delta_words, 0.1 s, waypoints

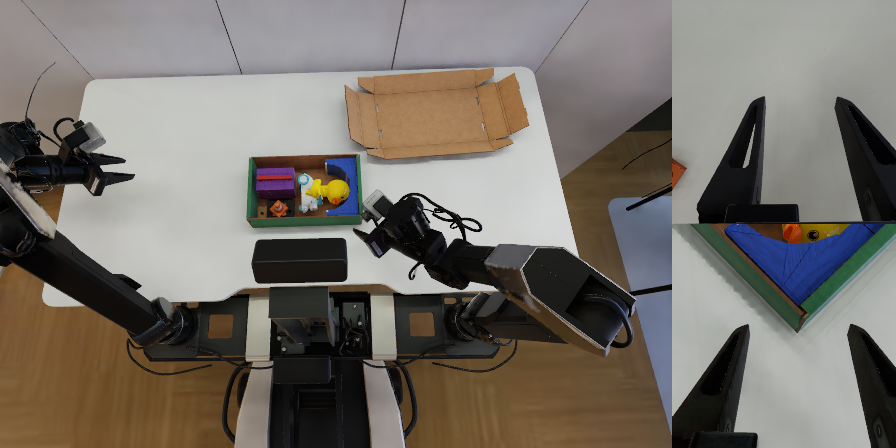R 67 753 253, -53 68 51, 69 -1 73, 62. L -469 739 370, 50 76 41, 62 1 -78, 44. Camera 820, 0 95 31, 100 0 0

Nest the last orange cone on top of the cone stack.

R up 1 away 1 tipaway 0 close 1 L left 42 down 4 away 10 ccw 7 open 1
